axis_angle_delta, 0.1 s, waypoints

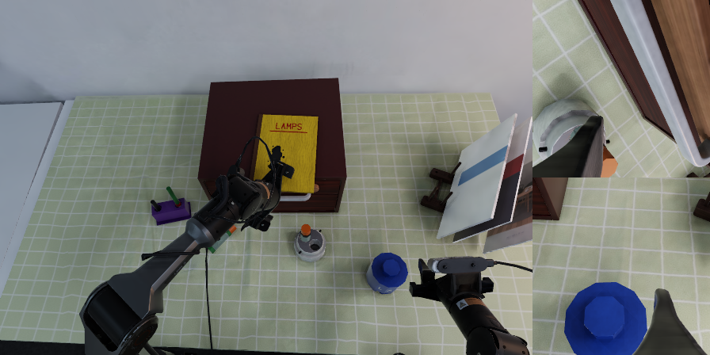R 219 -276 192, 74 8 -67, 10 -99 0, 43. L 363 49 197, 45 -24 -86, 76 -40 51, 100. Camera 3 -11 945, 47 10 -88, 7 -99 -8

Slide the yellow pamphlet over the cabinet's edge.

right position: 0.2 -0.2 0.3; rotation: -0.62 -0.76 -0.18 0.3; gripper: 4.4
left position: 0.0 0.5 1.5; rotation: -0.74 0.04 0.67 0.3; gripper: 9.9
